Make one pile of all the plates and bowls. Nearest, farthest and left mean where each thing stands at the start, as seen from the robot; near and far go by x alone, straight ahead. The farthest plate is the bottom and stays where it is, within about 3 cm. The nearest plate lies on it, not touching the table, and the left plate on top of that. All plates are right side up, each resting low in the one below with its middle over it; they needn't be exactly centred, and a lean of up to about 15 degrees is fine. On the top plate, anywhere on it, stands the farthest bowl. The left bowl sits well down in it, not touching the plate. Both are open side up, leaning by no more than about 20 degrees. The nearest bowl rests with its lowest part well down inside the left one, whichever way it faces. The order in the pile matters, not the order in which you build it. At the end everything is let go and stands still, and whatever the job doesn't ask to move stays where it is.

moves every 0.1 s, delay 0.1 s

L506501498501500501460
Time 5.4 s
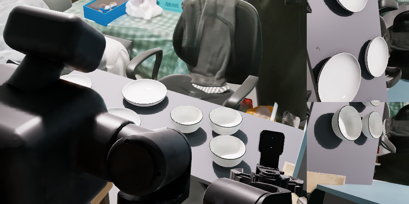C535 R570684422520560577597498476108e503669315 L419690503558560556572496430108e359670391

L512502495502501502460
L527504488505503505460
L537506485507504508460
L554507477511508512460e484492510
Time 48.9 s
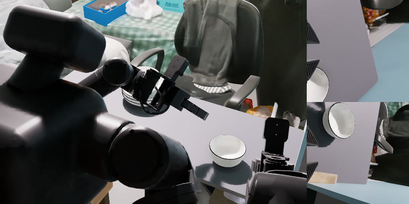C535 R573681428520560577597497477025e532646299 L543691489565569531555486418025e421662454

L515522490
L508519495
L503510500
L501504500e500496505
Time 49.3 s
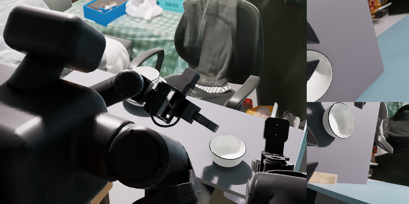C535 R573681428520560577597497477025e532646299 L548698487565570531554487417025e423660455

Le499496505
L499502502
L499503501
L499502500
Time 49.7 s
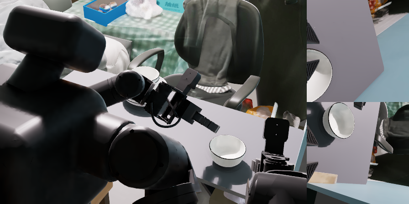C535 R573681428520560577597497477025e532646299 L548697487565570531554487417025e423659456

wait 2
L502508501
L505515502
L509524503
L513528503e510494500
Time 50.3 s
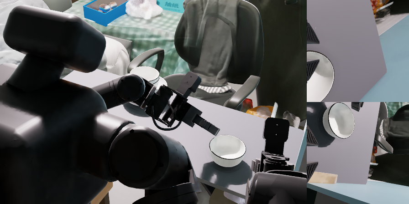C535 R573681428520560577597497477025e532646299 L550703488565570531554487417025e424659455

L509523502e508493503
L505515502
L504506500
L502502500
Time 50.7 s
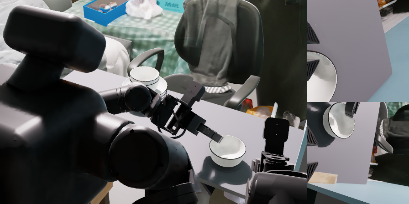C535 R573681428520560577597497477025e532646299 L553710489564570531554487417025e426658456

L501499500
L501498500
hold
L501499500
L501499500
hold
L501499500500500500475
L501499499500500500475
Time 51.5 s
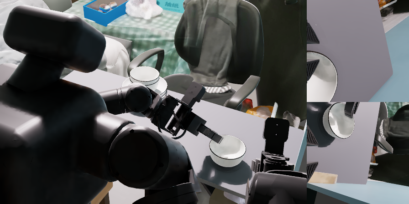C535 R573681428520560577597497477025e532646299 L553710489565570531554487417018e427658455

L500500500500500500483
L499501500500500500494
L500500500499500500494
L500500500500500500494
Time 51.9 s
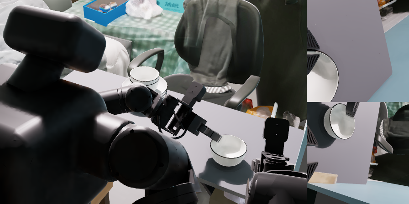C535 R573681428520560577597497477025e532646299 L553710489565570531554487417007e426657456

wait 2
L499494501
L499488501
L495475508500498500494e494490514
L491464515500497499494e491488518
L480464532501494499494
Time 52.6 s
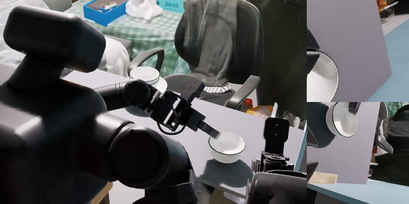C535 R573681428520560577597497477025e532646299 L550703492563571532556488418007e424656459

L470469539500491499494
L463475548501488499494
L462479548500488499494
L460483548500487499494
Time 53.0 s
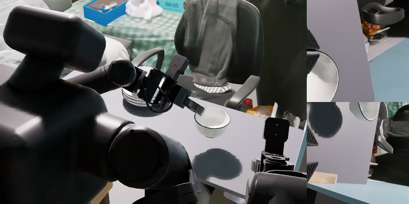C535 R573681428520560577597497477025e532646299 L535693509557571542568488428007e415654464

L460482549500486499494
L460481548500485499494
L460481549500485499494
L460481549500486498494
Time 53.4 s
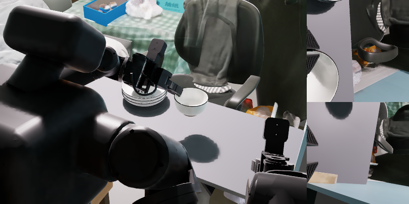C535 R573681428520560577597497477025e532646299 L517687529547571553582488444007e407653467

L459481550500487499493
L462483547500488499493
L465483544500490499494e494494505
L471486536500493499494e496495504
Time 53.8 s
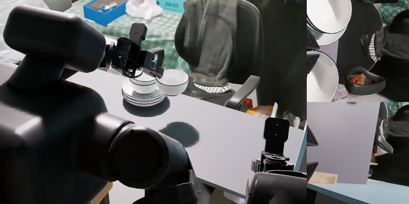C535 R573681428520560577597497477025e532646299 L501681547538570560590487458007e402651470

L477488530500495499494
L485492520500497500494
L489493514
L496495506
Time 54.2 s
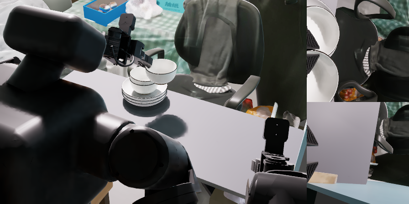C535 R573681428520560577597497477025e532646299 L493678556535570562592487462007e400649471

L498497503
L500498501
L500498501
L500498501
L500498501
L500498500
hold
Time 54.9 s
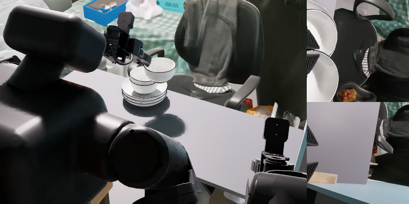C535 R573681428520560577597497477025e532646299 L493677556535570562592487462007e400648471

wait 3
L497499504
L494499508
L486499518
L480499525501501501494
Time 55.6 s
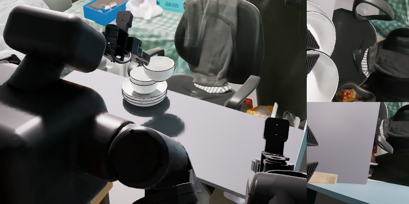C535 R573681428520560577597497477025e532646299 L491677559536570561591486462007e398646473

L474502532502502501494
L473506534501503501494
L478518526
L486526516
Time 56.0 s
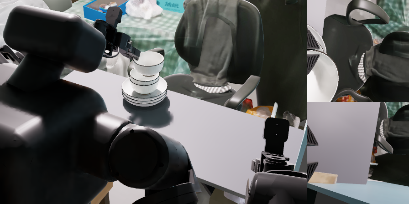C535 R573681427520560577597497477025e532646299 L480679572538569562590488459007e394642475

L495529505
L497527501
L499518500
L501512499
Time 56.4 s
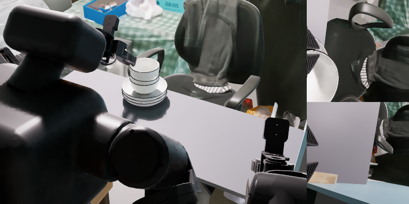C535 R573681427520560577597497477025e532646299 L479688573537570561590488459007e394643474

L501506499
L501504499
L501502499
L501502499
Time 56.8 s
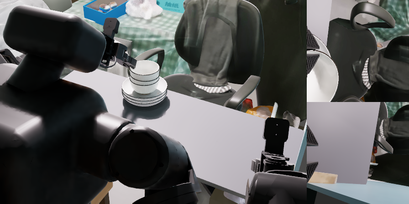C535 R573681427520560577597497477025e532646299 L479689573537570561590488459007e394644474

hold
hold
hold
L500501500500501501530
L500500500500501501530
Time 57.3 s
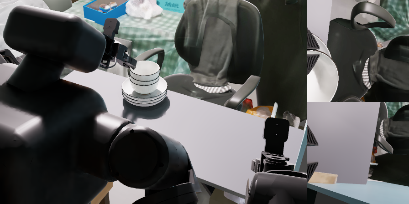C535 R573681427520560577597497477025e532646299 L479690573537570561590488458010e394644474

L498494498500500500525
L495491496500500500510
L491479490
L487470483
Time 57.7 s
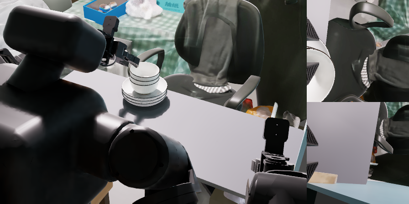C535 R573681427520560577597497477025e532646299 L477685571537570561590488458035e390644473

L481467469
L476470456
L477481455
L481487458e476518482
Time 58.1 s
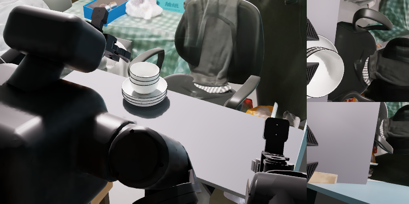C535 R573681427520560577597497477025e532646299 L470673555537570561590488459035e380647470

L486494470e485515485
L491496481
L495499491
L498501498
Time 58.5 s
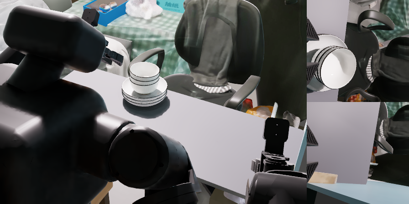C535 R573681427520560577597497477025e532646299 L466671546538569561590488458035e374651466

hold
hold
hold
hold
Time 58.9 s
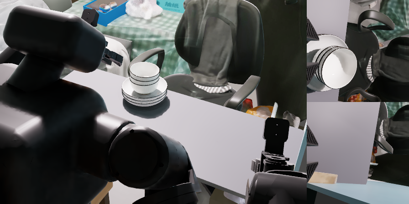C535 R573681427520560577597497477025e532646299 L466671546538569561590488458035e374651465

hold
hold
hold
hold
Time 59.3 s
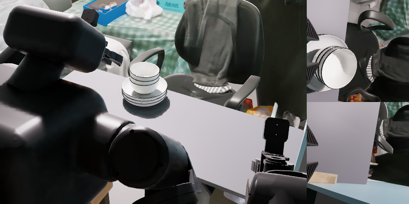C535 R573681428520560577597497477025e532646299 L466671546538569561590488458035e374651465

hold
hold
hold
hold
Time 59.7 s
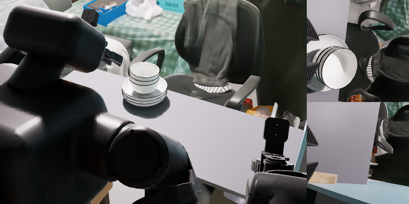C535 R573681428520560577597497477025e532646299 L466671546538569561590488458035e374651465

done
